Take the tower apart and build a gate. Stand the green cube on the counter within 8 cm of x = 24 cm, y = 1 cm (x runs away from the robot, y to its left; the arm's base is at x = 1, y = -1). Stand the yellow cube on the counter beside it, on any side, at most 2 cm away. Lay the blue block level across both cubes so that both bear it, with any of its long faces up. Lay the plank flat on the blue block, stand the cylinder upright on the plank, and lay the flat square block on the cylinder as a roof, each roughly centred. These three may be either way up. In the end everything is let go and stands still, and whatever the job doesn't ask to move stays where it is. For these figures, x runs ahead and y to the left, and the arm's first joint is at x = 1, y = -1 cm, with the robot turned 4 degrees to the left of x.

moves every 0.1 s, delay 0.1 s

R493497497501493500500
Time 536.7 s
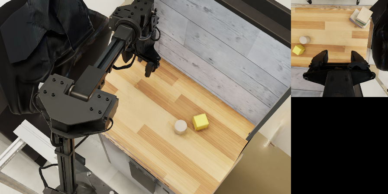C568 R499690343491598483421504561052

R487498490500485500500
R483497490501482499500
R482497490501481499500
R484497489501480499500
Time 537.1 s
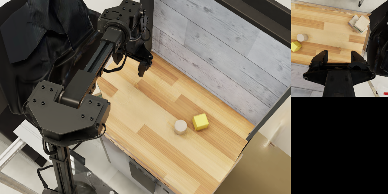C568 R493688342495599486411502545052

R484498488501481500500
R484498489501481500500
R484499489501481499500
R483501489501481500500
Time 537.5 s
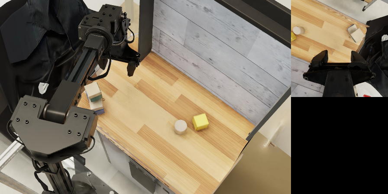C568 R486686340498599489402501521052

R482502488501481500500
R483503489501482500500
R483504489501481500500
R483508489501481501500
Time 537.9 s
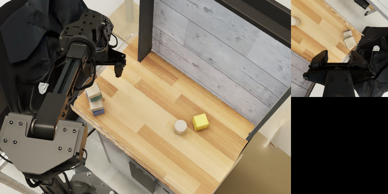C568 R479686338500600494400500496052

R484510489501481501500
R486514489500482502500
R489515491500485503500
R493513492498490502500
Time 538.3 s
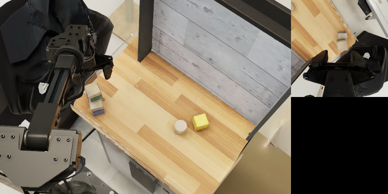C568 R473690337499600499404499472052

R498513493498494501500
R500512494498495500500
R500513493496496500500
R500513494497496501500
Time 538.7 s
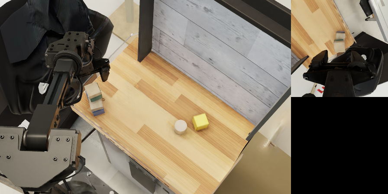C568 R472691337499600501406499467052

R500513494497496501500
R501514493496496500500
R501513493496497500500
R501510493496498500500
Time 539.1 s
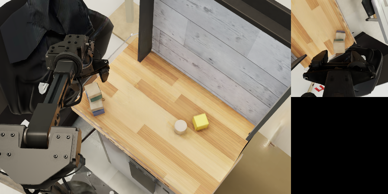C568 R472694337498600501407499463052

R501507494497499500500
R501507494497499500500
R501507494496499500500
R501507493496498500500
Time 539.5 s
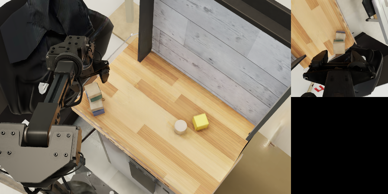C568 R472695337498600501407499463052

R501504495
R501502497
hold
hold
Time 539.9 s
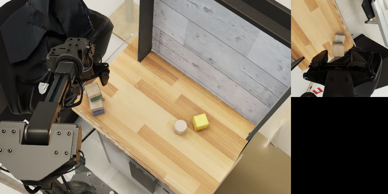C568 R472696336498600499408498461052

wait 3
R501506500
R501512499
R501515500
R502516500
R502511500
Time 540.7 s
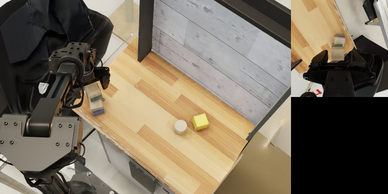C568 R472700335498600498408498461052

R501506499
R500502501501501500460
R500501501501501500460
R500501501501501500463
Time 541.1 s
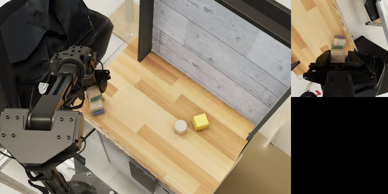C568 R472703335498600498408498460030

R500501501501501500471
R500494502501501500471
R501487505502501500471
R501481505
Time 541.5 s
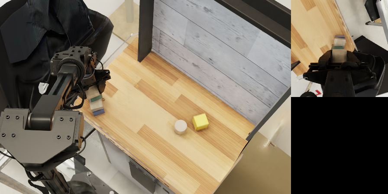C568 R472703335498600497408497460030

R501477504
R501482506504501500490
R501491505503501500490
R501495503
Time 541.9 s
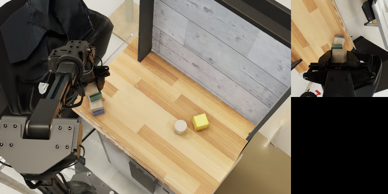C568 R472698335498600497408497460030

R501496503
R501495503
R501495503
R501497502
R500498501
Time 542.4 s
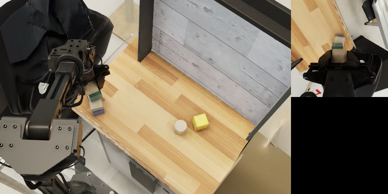C568 R472697335498600498408497460030

hold
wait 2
R514502504
R528505507
R534514508
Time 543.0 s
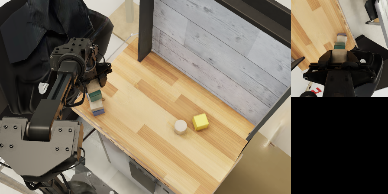C568 R477696338499600501409499459030

R533522507
R532526507
R520518505
R514523502
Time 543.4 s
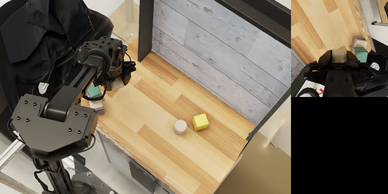C568 R488703340499600499408498462030

R512528503
R512530502
R510526501
R506516501
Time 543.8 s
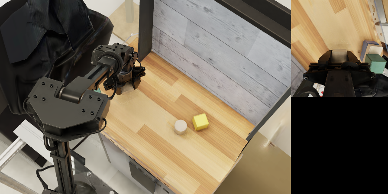C568 R492711341499600499408499461030

R502513499
R500514499500499500490
R499515498
R498514496
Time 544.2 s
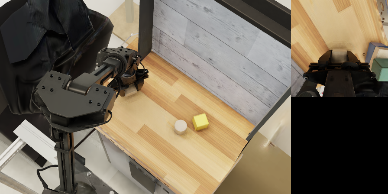C568 R493716342499600500408500461030

R498512497
R499512496498499501490
R499512495
R498512496
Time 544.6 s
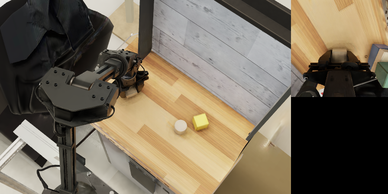C568 R493719342499600500408499460030

R498510496
R499507496
R498505497
R498505496
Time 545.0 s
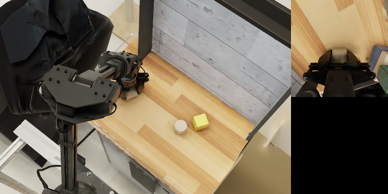C568 R493720342499600500408499460030

R498505496
R499504497
R499503498
R499502498
hold
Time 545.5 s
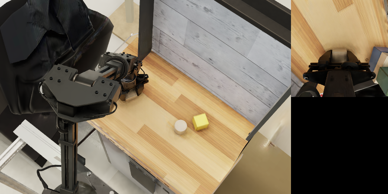C568 R493721341499600499408498460030

hold
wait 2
R500499500500500500523
R500499500500500500523
R501485502501500500518
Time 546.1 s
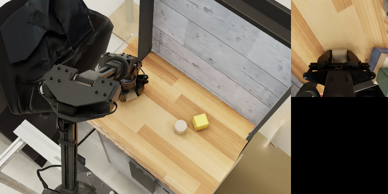C568 R493721341499600499408498460048

R501471504
R496459503
R492451503503500499500
R481453502503500498500
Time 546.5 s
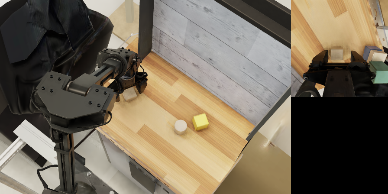C568 R492710339497600496408496460051

R472459498
R468474496
R472486496501498499500
R476494494
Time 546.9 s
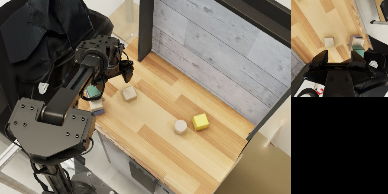C568 R482699339498600499407497462051

R482495496
R486498497
R488501497
R491502498
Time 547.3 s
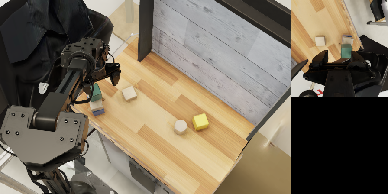C568 R477700337497600497408496462051

R492501499
R492502499
R492502500
R493502499500500499500
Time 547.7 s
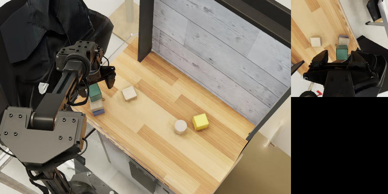C568 R474701336498600497408497461051

R495501500
R497500500
R498498501
R499498501
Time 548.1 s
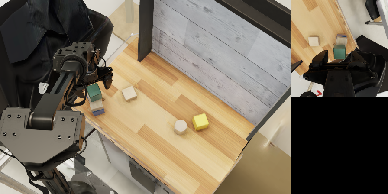C568 R473701336498600498408497462051

hold
hold
hold
hold
hold
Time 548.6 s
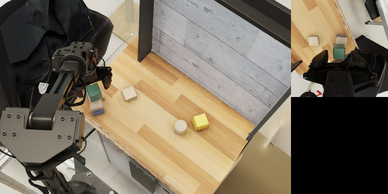C568 R473701336498600498408497462051

hold
R500507500
R500514499
R500516499
R500519498
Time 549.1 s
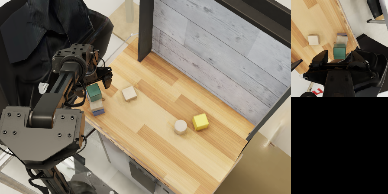C568 R473703337498600500408499462051

R500514498
R500509498
R500505499499499500460
R500503500500499500460
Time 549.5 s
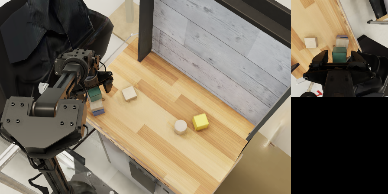C568 R473708337498600499408498462037

R500503500500500500463
R500502499500500500472
R500496501500500500472
R500490503501500500472
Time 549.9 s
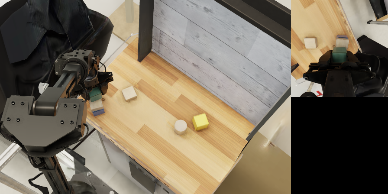C568 R473708337499600499408498462029

R500483503
R500479501
R501484505
R501492504
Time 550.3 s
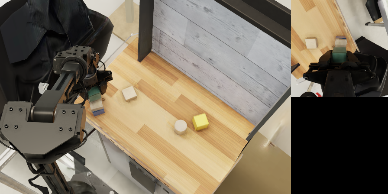C568 R473704336498600497408497462029

R500497502
R501497502
R501498501
R500497502
R500498501
hold
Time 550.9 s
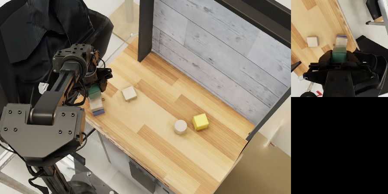C568 R473703337498600498408498462029

hold
hold
R513497492500505500490
R525495484499512500490
R520496487499510500490
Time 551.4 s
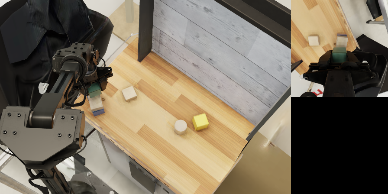C568 R476701336498600500406498466029

R524502485499511500490
R530506482499513500490
R532506481499515500490
R533510482500515500490
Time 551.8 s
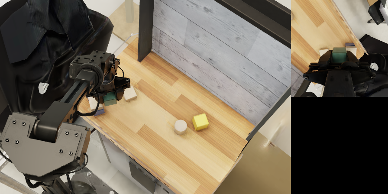C568 R486702329498600498402498482029

R532515482500514500490
R529516482499514500490
R525520483499514501490
R521524484498512501490
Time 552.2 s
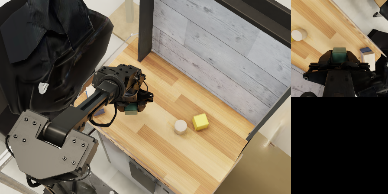C568 R496705325499600501400499499029

R517523485498510502490
R513519487498509502490
R507513490498506501490
R502513493499504501490
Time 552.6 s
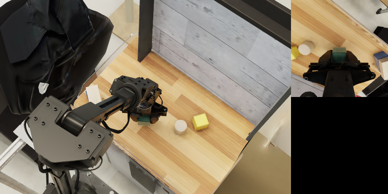C568 R503712320499600500401499511029

R500515495499503501490
R500515495499504501490
R500513495499504502490
R499512495498503502490
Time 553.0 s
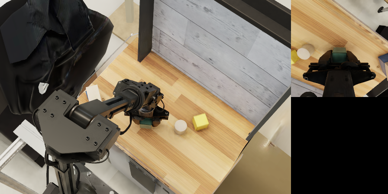C568 R504715320499600501401499512029

R499511495498504501490
R500511496499504501490
R500510497
R499507496
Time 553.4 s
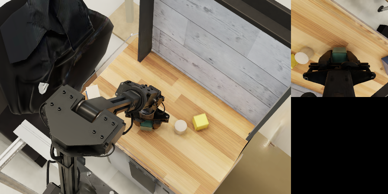C568 R504718320499600500401499516029

R499504496
R499504496
R499504496
R499503497
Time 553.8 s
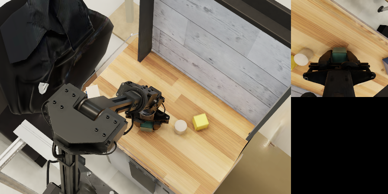C568 R504719319499600500401499516029

R499503497
R499502498
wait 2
R499500499500501500524
R499499499500501500524
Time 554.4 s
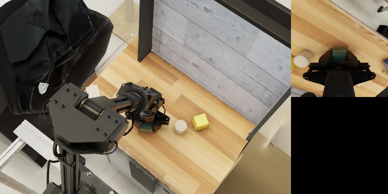C568 R504719319499600499401499517033

R502484502501501499519
R505469505501502499500
R509467506502510498500
R513472507503517497500
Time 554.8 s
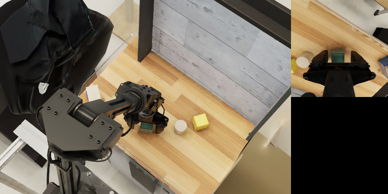C568 R504713318497600498403498524051

R517481505502518498500
R521486504501519499500
R524490502500519499500
R525494502500519499500
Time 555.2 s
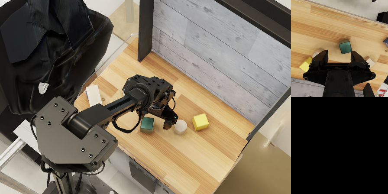C568 R511707318498600500413498549051

R525497502500519499500
R524501501499519499500
R523502501499519500500
R523502501499519500500
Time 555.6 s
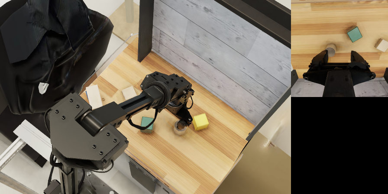C568 R520707319498600501430498571051

R524503501500519499500
R523504501500519500500
R515502500500511500500
R513502499499509500500
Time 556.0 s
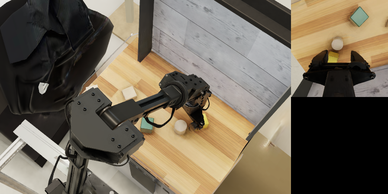C568 R527709318499600501448498586051

R514501501499512499500
R514502502500511499500
R509501501500506500500
R508500500499505500500
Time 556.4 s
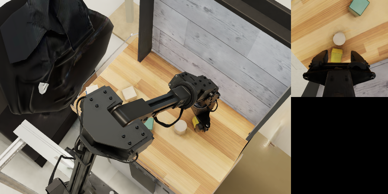C568 R531711318499600502460498592051

R508500501500507499500
R508501501500507500500
R509500501500506500500
R510500502500507499500
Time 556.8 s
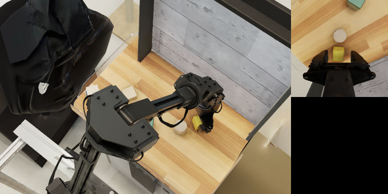C568 R533711318499600502468498595051

R508500501500507500500
R505499501500503500500
R503498501
R501498502
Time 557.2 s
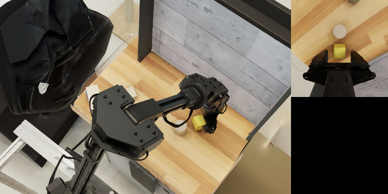C568 R535712318499600502474498596051

R501498501
R502497501
R501497502
R501498501
R501498501
hold
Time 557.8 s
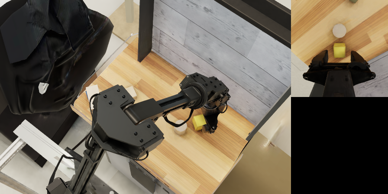C568 R535712319499600502474498597051

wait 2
R498508499
R497516498500501501500
R497521498
R497521499500502501500
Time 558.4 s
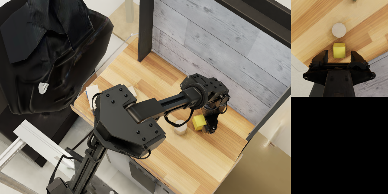C568 R535715319499600502474498597051

R496516499
R496510499
R498505500501500501460
R498504500500500501460
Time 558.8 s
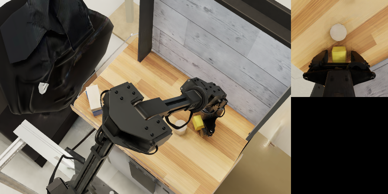C568 R535719319498600502477497597037

R498504499500500500463
R498503499500500500472
R500497500500500500472
R501491501501499499472
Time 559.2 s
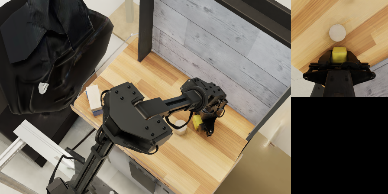C568 R535719319498600502477497597030

R502483501
R501479501
R502483502
R502492502
R502496501
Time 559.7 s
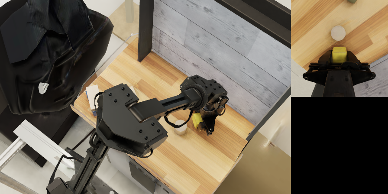C568 R534715319497600502477497597030

R501497501
R501497501
R501497501
R501496501
R501498501
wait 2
